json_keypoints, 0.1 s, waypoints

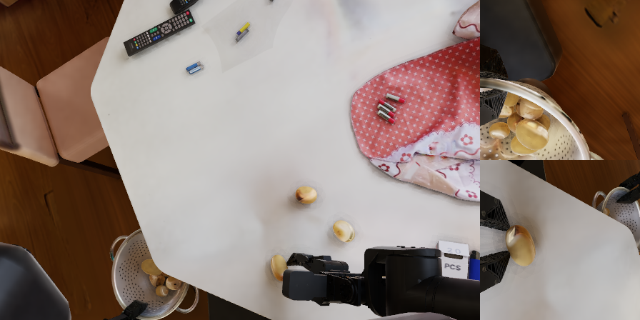R 71 -95 19, 11 63 -77, 98 -17 0, 28. L 2 324 -78, 38 -23 -90, 85 -29 43, 12. Camera 130 -228 915, 23 24 -94, -9 -96 -26
{"right": {"points": [58.5, -170.5, 111.3, 48.0, -90.7, 19.2, 95.0, -98.9, 19.0]}, "left": {"points": [-43.3, 352.5, 29.8, 15.5, 319.8, -70.8, -11.7, 329.0, -84.6]}}

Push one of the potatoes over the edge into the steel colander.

{"right": {"points": [67.9, -141.5, 111.7, 58.0, -61.2, 20.0, 104.8, -69.2, 20.3]}, "left": {"points": [-43.1, 352.8, 29.8, 10.8, 321.8, -73.4, -6.2, 327.5, -82.1]}}
